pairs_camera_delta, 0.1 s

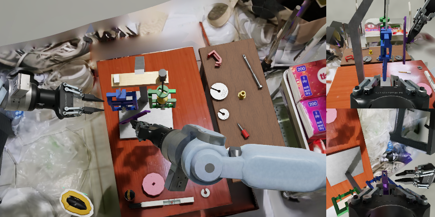R -71 36 1110, -53 -24 82, -81 -14 -56, 13. L -167 -8 1173, 86 11 49, 5 95 -30, 24. Camera 1352, 0 -30 -95

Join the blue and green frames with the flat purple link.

R: position x=+0 y=-8 z=+2 rotation rx=+0.1 ry=+0.0 rz=+0.0 grip=-13 | L: position x=+0 y=+0 z=+0 grip=-1
